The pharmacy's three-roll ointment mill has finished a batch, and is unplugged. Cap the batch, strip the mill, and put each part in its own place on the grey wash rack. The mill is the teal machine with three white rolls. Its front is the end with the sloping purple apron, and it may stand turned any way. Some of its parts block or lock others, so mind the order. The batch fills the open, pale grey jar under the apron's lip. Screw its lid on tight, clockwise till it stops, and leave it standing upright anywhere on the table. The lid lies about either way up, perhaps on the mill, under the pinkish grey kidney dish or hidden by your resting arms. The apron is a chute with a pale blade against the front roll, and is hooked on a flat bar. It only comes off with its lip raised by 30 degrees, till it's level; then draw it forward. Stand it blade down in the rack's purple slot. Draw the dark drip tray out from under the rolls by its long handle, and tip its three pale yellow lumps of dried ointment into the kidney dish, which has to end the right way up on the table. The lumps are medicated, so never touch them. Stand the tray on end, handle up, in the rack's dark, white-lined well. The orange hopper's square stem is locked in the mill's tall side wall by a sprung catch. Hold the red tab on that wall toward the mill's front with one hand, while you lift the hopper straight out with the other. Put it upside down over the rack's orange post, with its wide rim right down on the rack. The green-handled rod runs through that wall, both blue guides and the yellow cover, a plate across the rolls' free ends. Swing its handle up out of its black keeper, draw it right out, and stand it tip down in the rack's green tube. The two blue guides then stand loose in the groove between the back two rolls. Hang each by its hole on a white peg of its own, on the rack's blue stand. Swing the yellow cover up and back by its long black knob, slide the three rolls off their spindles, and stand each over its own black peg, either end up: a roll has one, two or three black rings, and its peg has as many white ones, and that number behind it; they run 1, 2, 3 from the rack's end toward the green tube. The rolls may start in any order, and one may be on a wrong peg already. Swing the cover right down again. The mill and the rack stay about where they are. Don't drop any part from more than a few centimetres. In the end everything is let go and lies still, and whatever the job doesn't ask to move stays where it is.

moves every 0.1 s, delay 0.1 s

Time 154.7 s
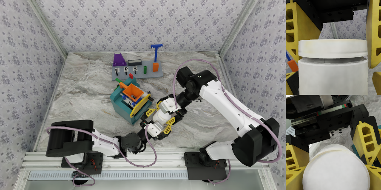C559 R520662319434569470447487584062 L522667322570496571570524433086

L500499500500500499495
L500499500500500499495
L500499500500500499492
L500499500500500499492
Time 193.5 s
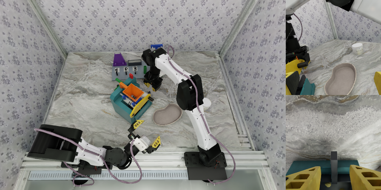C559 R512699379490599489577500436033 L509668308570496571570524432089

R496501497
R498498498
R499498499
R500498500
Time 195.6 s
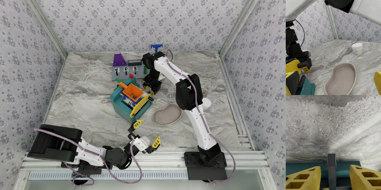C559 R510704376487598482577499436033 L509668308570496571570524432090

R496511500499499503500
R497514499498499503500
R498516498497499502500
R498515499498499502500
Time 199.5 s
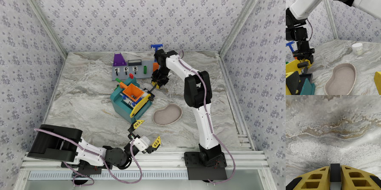C559 R521705389474596495575518436011 L509668308570496571570524432090

R528468531515501502491
R530469526514504501491
R532469522512506500491
R531470516510508499491
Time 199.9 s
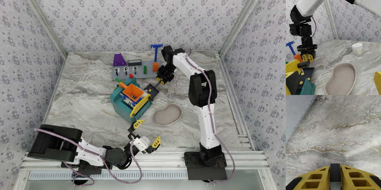C559 R529703395471596503571523434011 L509668308570496571570524432090

R530470512509509499491
R530470506508510499491
R528468505509511500491
R528467506510510501491
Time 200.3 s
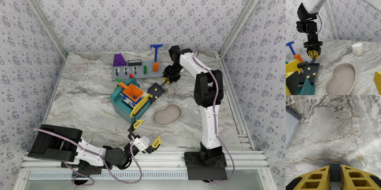C559 R539702393475597504567520428011 L509668308570496571570524432090

R528466508510509502491
R531468504508506500491
R532471499506504498491
R532474489503501496491
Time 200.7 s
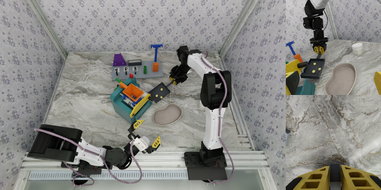C559 R548700391476597507561520423011 L509668308570496571570524432090

R532476482501498495491
R533477476498497494491
R534477473497497493491
R533478473496497493491
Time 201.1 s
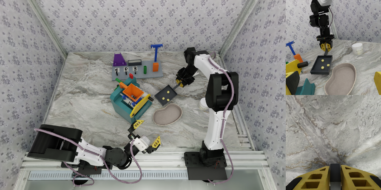C559 R558699385481598502563513423011 L509668308570496571570524432090

R529479474497497493491
R525479478497497494491
R517480485499498496491
R515480488500498497491
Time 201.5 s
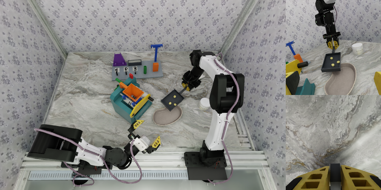C559 R564699378485599496564506424011 L509668308570496571570524432090

R514481488500499497491
R514480487500499497491
R513480489500499497491
R512480490501499497491
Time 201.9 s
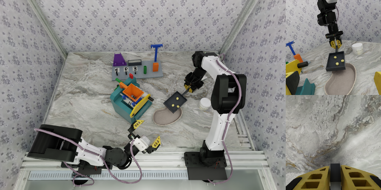C559 R568699375487599493565503424011 L509668308570496571570524432090

R511481490501499497491
R511481490500499497491
R511480491
R509480493
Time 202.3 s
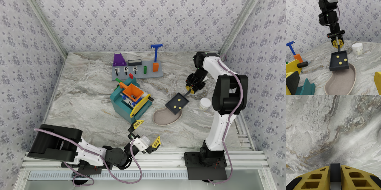C559 R570699373489599491566500425011 L509668308570496571570524432090

R507480495
R505481496
R504481496
R504481496
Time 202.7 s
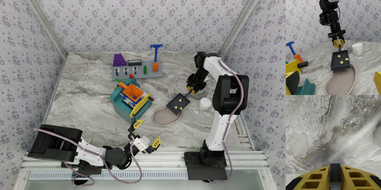C559 R571699373490599491566500425011 L509668308570496571570524432090

R504481496
R504483497
R503489499
R501495501
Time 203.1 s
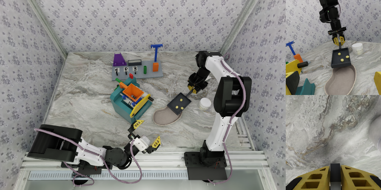C559 R571695371490599492566500425011 L509668308570496571570524432090

R500498503
R500499504
R500499505
R499500504
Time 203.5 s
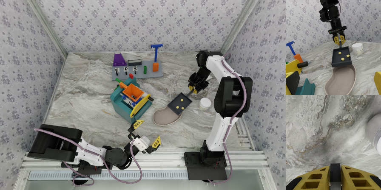C559 R572694371491599491566500425011 L509668308570496571570524432090

R499500503
R500502502
R500502501
R500502501
R500502501
R499502501
R497498500503500497491
R494495499506500494491
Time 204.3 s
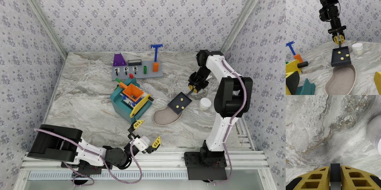C559 R572693371491599492566500425011 L509668308570496571570524432090

R494491499508500491491
R492487498511500489491
R493485499512501489491
R495486499513502489491
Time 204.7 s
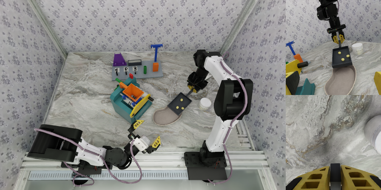C559 R570691371499600498568499427011 L509668308570496571570524432090

R497487500513503488491
R497488501513503488491
R496487501513503488491
R496487501514503488491
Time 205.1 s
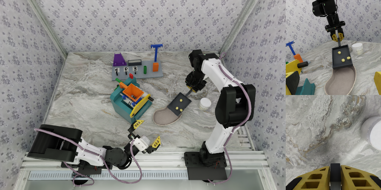C559 R569687369510599507569498427011 L509668308570496571570524432090

R496487499514503488491
R496486498514503488491
R495485499515503488491
R496485499515504488491
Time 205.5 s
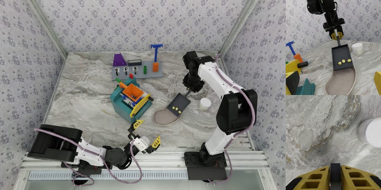C559 R567683368520597516569497428011 L509668308570496571570524432090

R496485499516504489491
R496485499516504489491
R496485498516504488491
R495485498516504488491
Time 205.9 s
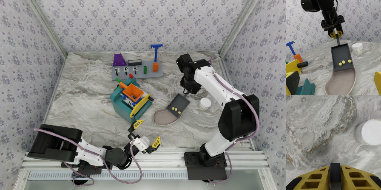C559 R564679365532591526569496428011 L509668308570496571570524432090

R495486497516504488491
R495486496517504488491
R495485495517504488491
R494484495518504488491
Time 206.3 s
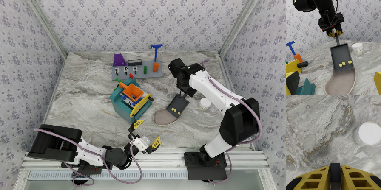C559 R561676363540585533569495428011 L509668308570496571570524432090

R495484495518504489491
R496484494518504488491
R500487495514504491491
R504490497511504494491
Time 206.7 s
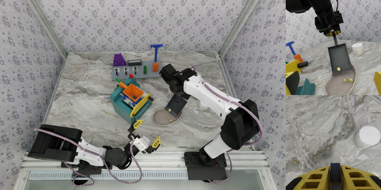C559 R556673361547577543569498428011 L509668308570496571570524432090

R508494498507504496491
R508495498506503496491
R507496498505503496491
R507496498505502496491
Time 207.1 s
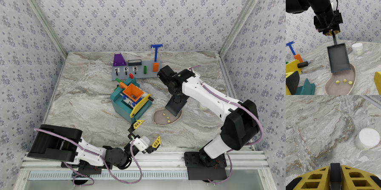C559 R557672361550574545568499427011 L509668308570496571570524432090

R505497498504502497491
R502497499503501499491
R500498501
hold
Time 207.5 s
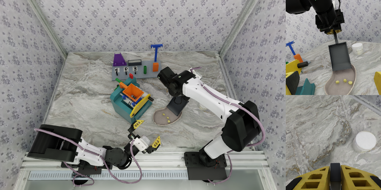C559 R558671361553571547566500425011 L509668308570496571570524432090

hold
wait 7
R496487498502499498491 L498493506499499501500
R493472495504500496491 L495485513499498502500
R490467498505498495491 L492475520499498503500
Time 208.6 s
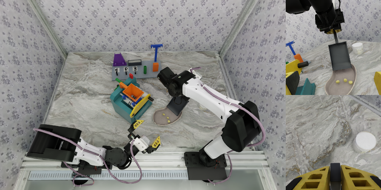C559 R558670360553570548567500426011 L508667309570496571570524433090

R490465504505498495491 L492472525499498505500
R488475515505495495491 L495474528498500509500
R483482524504492495491 L497477528498502512500
R483491525503492495491 L500489521498503512500
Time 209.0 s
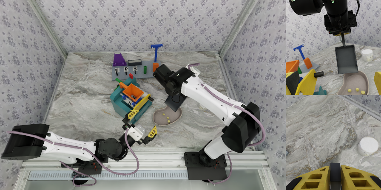C559 R553660362552566555570505429011 L503654317567495574573523436090

R477493533504490495491 L500494522498504514500
R473491539506488496491 L499494525497505514500
R469487544508487496491 L495485531497505512500
R467485548510487497491 L493478532497506510500
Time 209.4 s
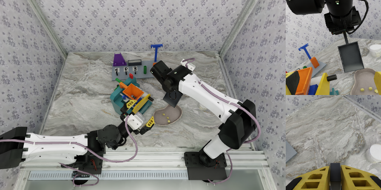C559 R547658370548562562577504437011 L500649328566505575571530436090

R467484549511487497491 L493480531498507511500
R467484550511487497491 L493485531498508512500
R475486539509491498491 L498491519498508510500
R474485540509491499491 L497490519498509509500
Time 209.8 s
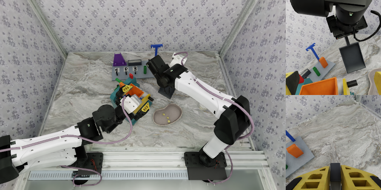C559 R540656379542557571584506446011 L496644339565511575568534435090

R472483542510490499491 L495488523499509508500
R467482548511489499491 L490483534499508508500
R473486540509491500491 L496487525500507506500
R473485541510491501491 L498491522499509507500
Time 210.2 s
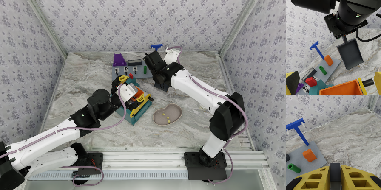C559 R532653389535550579589507456011 L491640350566518573564537433090

R472483542510490501491 L495494525499509508500
R467481549511489502491 L489490536499508509500
R473484541510491503491 L493489526500507506500
R472485541509490503491 L495491523500509506500
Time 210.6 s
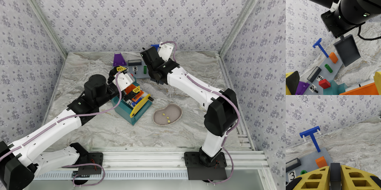C559 R527650396530545584592508463011 L488640359567524570559540430090

R470484542510489503491 L492495526500509507500
R465481549511487503491 L486494537500508508500
R472485540510489504491 L490494528500507506500
R471486540509489504491 L491497524500508506500
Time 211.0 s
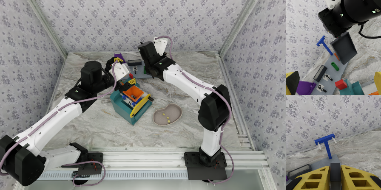C559 R520648405523540589595509471011 L483639369567530568554542427090

R469484542510488504491 L489499526500508506500
R463482549511487504491 L482500536499507507500
R471487540510489504491 L487500527500506505500
R470490539510488503491 L487503524499507505500
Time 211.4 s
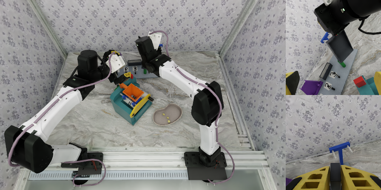C559 R512646414515535592597511480011 L478639379568535565549544425090

R469491540510487503491 L486506525499508506500
R463488547512485504491 L479507535499507507500
R471489539510488504491 L484507526499505505500
R472494536510488504491 L485512522498506505500
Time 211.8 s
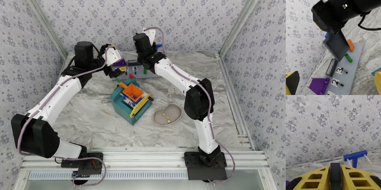C559 R504646424506531595599512490011 L472642389567540562544546423090

R471497536510487504491 L485514523498506505500
R467499541511486504491 L478516532499505506500
R474499534509488504491 L482515524499504504500
R479502529508490503491 L483520520498505505500
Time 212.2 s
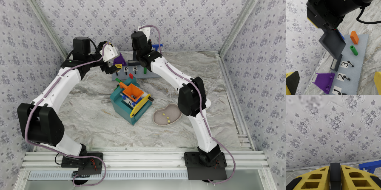C559 R497649432498528596599512499011 L466647397566545560540547421090

R482502525508491503491 L484523520498505505500
R481501527509491504491 L480527526499505505500
R484499524508492504491 L484523520498503504500
R489502520507493504491 L486527516498503504500
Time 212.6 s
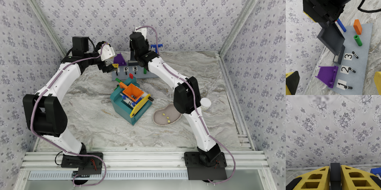C559 R493653436494527596599511504011 L461655403564550558535548420090

R493503517506494503491 L487528516499504504500
R494504516506495503491 L484534520500503505500
R494504516506496503491 L486528517500502504500
R494504515506496503491 L488530516500502504500
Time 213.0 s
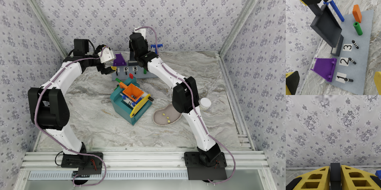C559 R492654437492527596599511505011 L458665406562555555532547417090

R495503514505496503491 L490531516502502505500
R495499513506496504491 L489538517502501505500
R495497513506496504491 L488535516502500505500
R495497513506496504491 L490534513501500505500
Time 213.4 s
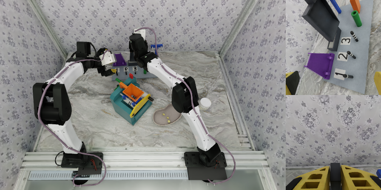C559 R492655437492527596599511505011 L457673409561558554528548417090

R496497512505497504491 L492532511501500504500
R497494508505497503491 L493532510501500504500
R497488504505498503491 L494532508500500503500
R497485501505499503491 L495528507
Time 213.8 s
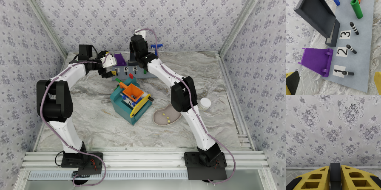C559 R492658440489525596599512508011 L456679410559560554526550417090

R498488500503500502491 L497524507501500502500
R499492499 L497522506
R499496499 L498522506500500502500
R500500498 L497523505
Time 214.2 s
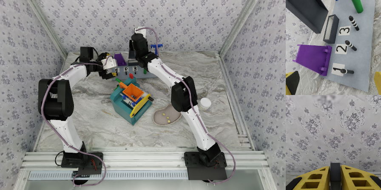C559 R492654441489521597599514509011 L456682411558560555526551418090

R500502498 L497524505499500502500
R500502498 L497521504
R499502498 L498519503
R500503499 L498516503
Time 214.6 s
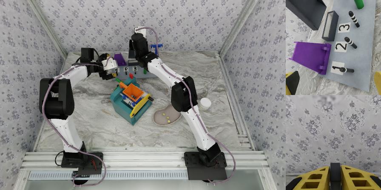C559 R491654441489521597599514509011 L455684412557561555525551418090

R500503499 L499515503
R501502499 L499515502
R501502499 L499515502
R501502500 L499513502
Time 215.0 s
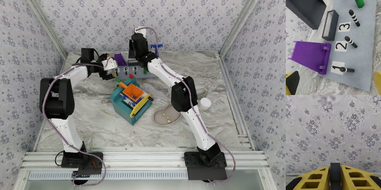C559 R491654441489521597599514509011 L455686412557561555525551418090

R501502499 L499508501
R501502499 L499502501
R501502499
R501502499
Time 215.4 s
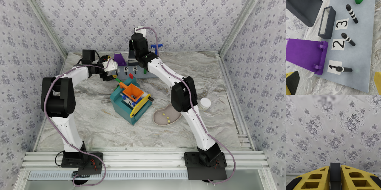C559 R492655441489521597599514509011 L455688412557562555525551417090

hold
hold
hold
hold
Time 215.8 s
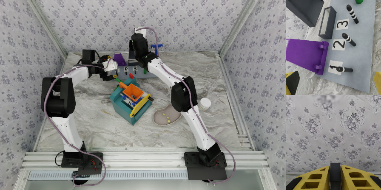C559 R492655441489522597599513509011 L455688412557562555525551417090

hold
R500497500
R500496500
R500497500
R500501501
R500504502
R500507502
R499506502
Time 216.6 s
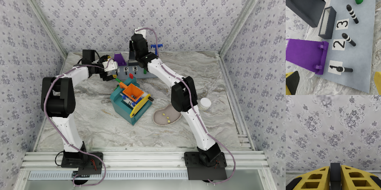C559 R492657440489523597599513508011 L455688412557562555525551417090

R498507502
R498505503501500501491
R498507504
R497508504
